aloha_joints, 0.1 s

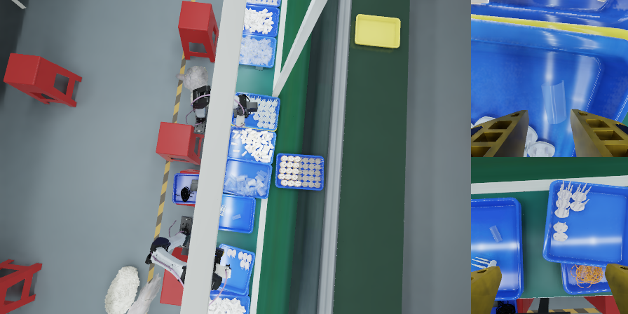R joints -12 77 98 -83 -6 -10, 277 -447 305, 49 -1 -87, -2 -100 0, 94. L joints 8 97 65 -58 0 94, 286 445 60, 0 0 -100, -100 -8 0, 38. Camera 303 -4 1453, -1 11 -99, 99 12 0
[0.147, 1.685, 1.132, -1.020, -0.007, 1.634, 0.40, -0.215, 1.344, 1.715, -1.443, -0.096, -0.176, 1.00]

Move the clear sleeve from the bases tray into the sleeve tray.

[0.142, 1.709, 1.083, -0.969, 0.001, 1.621, 0.40, -0.215, 1.344, 1.715, -1.443, -0.096, -0.176, 1.00]
